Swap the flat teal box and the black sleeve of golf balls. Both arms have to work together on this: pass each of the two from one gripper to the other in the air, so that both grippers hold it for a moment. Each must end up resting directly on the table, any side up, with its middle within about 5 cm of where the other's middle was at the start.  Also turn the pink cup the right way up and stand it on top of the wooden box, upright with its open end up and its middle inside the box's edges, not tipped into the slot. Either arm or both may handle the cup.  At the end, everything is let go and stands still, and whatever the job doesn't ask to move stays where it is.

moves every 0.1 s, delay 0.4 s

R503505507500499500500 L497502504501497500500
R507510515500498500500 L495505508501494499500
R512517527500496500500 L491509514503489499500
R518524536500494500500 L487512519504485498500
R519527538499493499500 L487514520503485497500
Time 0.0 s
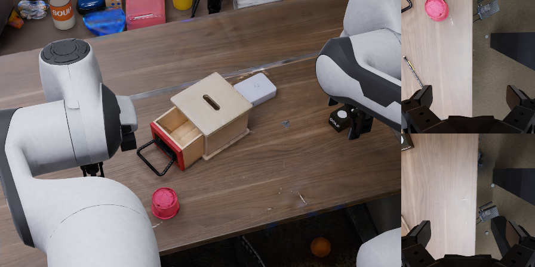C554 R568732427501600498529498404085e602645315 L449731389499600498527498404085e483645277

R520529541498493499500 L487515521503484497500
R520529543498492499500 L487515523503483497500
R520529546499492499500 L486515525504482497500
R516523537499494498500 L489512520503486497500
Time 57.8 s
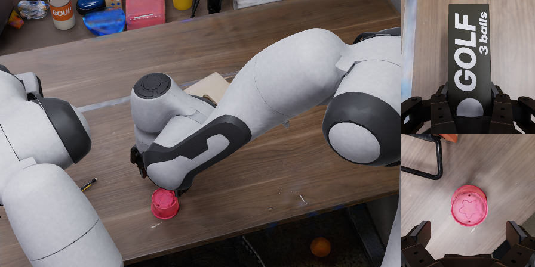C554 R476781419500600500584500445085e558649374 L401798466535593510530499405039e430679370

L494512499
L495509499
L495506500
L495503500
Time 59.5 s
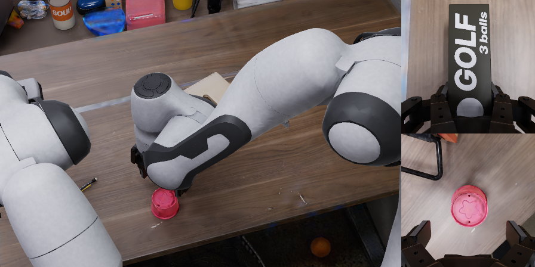C554 R476781420500600500584500445085e558649374 L399803466533594510529500404039e429682371

L500501500500499500531
L500500500500499500531
L501500500500499500524
L502500500500500500515
L502500500500500500506
hold
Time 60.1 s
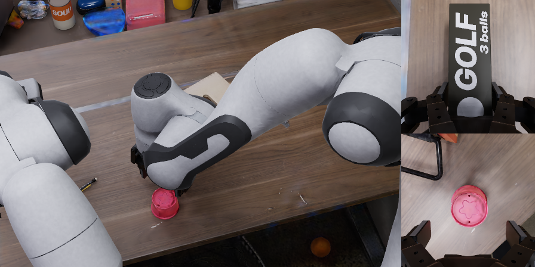C554 R476781420500600500584500445085e558649374 L399803466533594510529500404046e429682371

hold
hold
hold
hold
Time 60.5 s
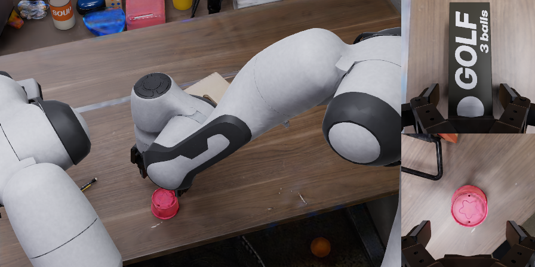C554 R476781420500600500584500445085e558649374 L399803466533594510529500404070e430682371

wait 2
R501507500 L501491499
R501514501 L501483499
R501525501 L501468499
R502534501 L501454499
R501532501 L503455497
R500532501 L505450494499501498515
R499530501 L506449491498501498515
R498529501 L506449489498501498513
R498525501 L506452489498501498500
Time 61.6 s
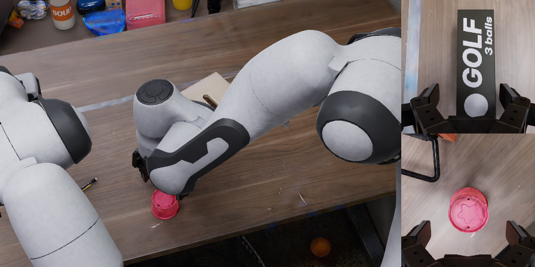C554 R476785420500600500584500446085e556650375 L398799468532594511530501405070e430681370

R497521501 L506457488497501498500
R496516502 L506464487497501498500
R495512502 L505471487497501498500
R495509502 L504476487497501498500
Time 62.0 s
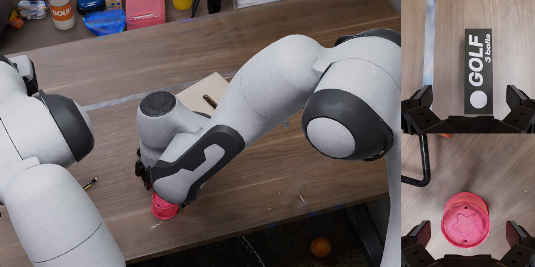C554 R477795420500600499585500447085e552654379 L397784469531594512530503405085e432674368

R494506502 L503480487498501498500
R494505502 L503482488498501498500
R494503502 L503483488498501498500
R494503503 L504483488497501498500
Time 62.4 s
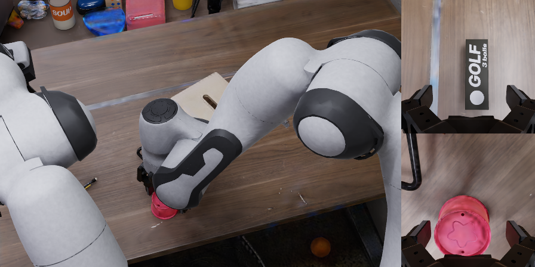C554 R478800419500600499585500447085e550656381 L398775469532594512530502405085e434670365

R494503503 L504482489497501498500
R494503503 L504483489498501498500
R495503502 L503486490
R496503501 L503489490
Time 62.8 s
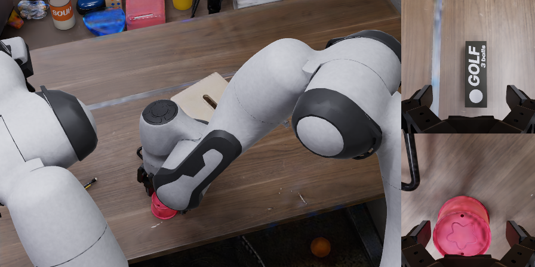C554 R478800419500600499585500447085e550656381 L398771469532594512530502405085e435669364

R498502500 L503491490498501498500
L503492489498501498500
L503492489498501498500
L503493491
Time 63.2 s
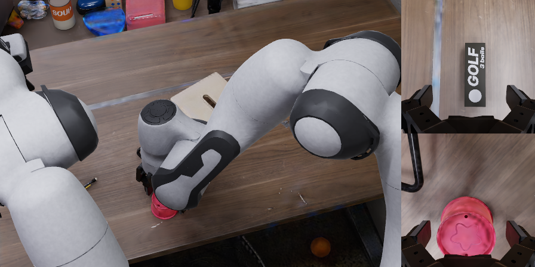C554 R477801420500600500584500446085e549657381 L398769469532594512531502405085e435668364

R501498500 L502494494
R501498499 L503497496
R501498499 L503500498
R501498499 L502501500
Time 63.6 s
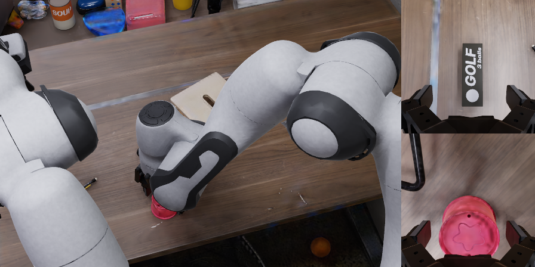C554 R476802420500600500584500445085e548658381 L398768468533594511530501405085e435667363

R501498499 L501502501
R501498499 L500501502
R501498499 L500501503
R501498499 L499500503
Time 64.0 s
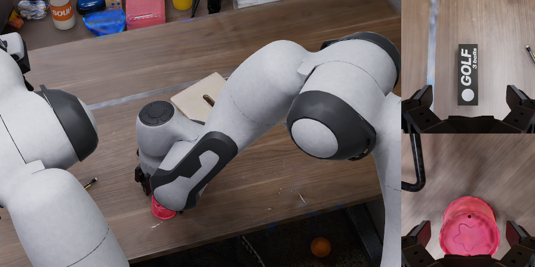C554 R476802420500600500584500445085e548658381 L399767466533594510530500405085e435666362

R501498499 L499501502
R501498499 L498501502
R501498499 L498501502
R501498499 L498501502
R501499499 L499501502
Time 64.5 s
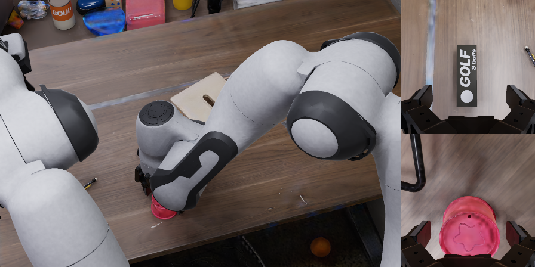C554 R476802420500600500584500445085e548658381 L399767466533594510530499405085e436666362

R501499499 L499501502
R502500499 L499501502
R502500499 L499501502
R501500499500499500460 L499501502
R501500499500499500460 L499501502
R501500499500499500460 L499501502
R501500499500500500460
R501500500500500500460
R502501500500500500460
